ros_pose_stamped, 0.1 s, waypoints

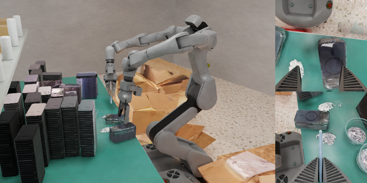R 530 -193 116, 13 48 -87, 96 -27 0, 7. L 561 184 112, 17 1 -99, -6 100 0, 96. Camera 1012 1684 855, -32 -88 -34, -94 34 0
right_pose: {position: {x: 0.5303, y: -0.1930, z: 0.1160}, orientation: {x: -0.769, y: -0.585, z: -0.205, w: 0.157}}
right_gripper: {position: 0.0072}
left_pose: {position: {x: 0.5612, y: 0.1839, z: 0.1122}, orientation: {x: -0.028, y: 0.996, z: 0.003, w: 0.085}}
left_gripper: {position: 0.0957}

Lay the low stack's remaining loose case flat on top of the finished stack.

right_pose: {position: {x: 0.5307, y: -0.1922, z: 0.1158}, orientation: {x: -0.769, y: -0.585, z: -0.204, w: 0.156}}
right_gripper: {position: 0.0000}
left_pose: {position: {x: 0.5533, y: 0.1513, z: 0.1143}, orientation: {x: 0.020, y: 0.996, z: -0.001, w: 0.088}}
left_gripper: {position: 0.0963}
